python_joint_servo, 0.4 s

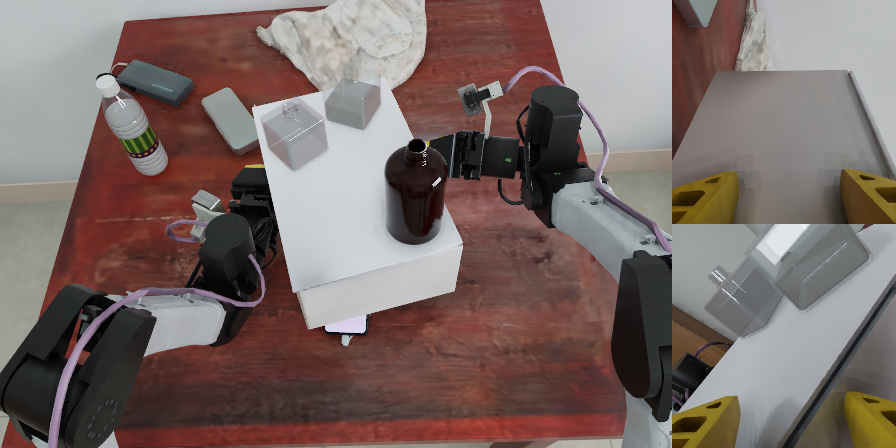R joints 8 122 89 16 -68 31, 500 -84 227, 22 97 -11, 65 -23 -72, 55. L joints -22 112 49 57 -17 -94, 495 158 160, 99 -9 -10, 10 3 99, 53. Camera 4 -14 847, 51 7 -86, 3 -100 -6
right.servo_j([0.139, 2.136, 1.556, 0.278, -1.194, 0.533])
right.gripper.move(0.055)
left.servo_j([-0.386, 1.948, 0.856, 0.995, -0.292, -1.646])
left.gripper.move(0.053)

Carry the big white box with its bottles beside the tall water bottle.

right.servo_j([0.219, 2.152, 1.574, 0.296, -1.231, 0.532])
right.gripper.move(0.053)
left.servo_j([-0.375, 1.944, 0.814, 1.099, -0.114, -1.629])
left.gripper.move(0.055)
